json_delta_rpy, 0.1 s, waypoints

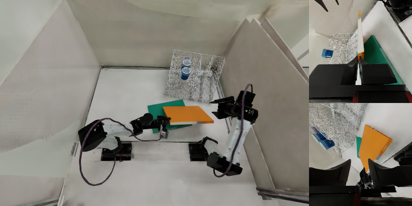R 198 -318 270, 60 2 -80, -78 -22 -59, 59. L 160 -56 157, 15 -96 -22, -60 8 -79, 3. Camera -164 51 966, 49 -1 -87, 0 -100 1

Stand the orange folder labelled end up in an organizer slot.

{"right": {"position": {"x": -15.8, "y": -5.4, "z": -25.9}, "rotation": {"roll": 10.6, "pitch": 4.6, "yaw": -4.9}}, "left": {"position": {"x": 33.1, "y": 10.1, "z": 21.1}, "rotation": {"roll": -5.8, "pitch": 15.6, "yaw": -2.7}, "grip": 0.00}}
